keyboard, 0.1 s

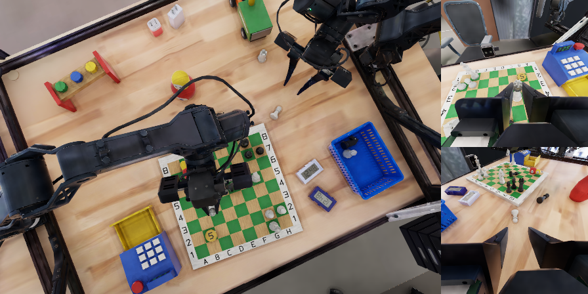R 175 654 222, -45 61 -65, -82 0 57, 34. L -20 622 -63, 17 58 -80, -98 4 -19, 14. Camera 704, 0 99 11, 100 0 0

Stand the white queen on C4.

L> f4 x14
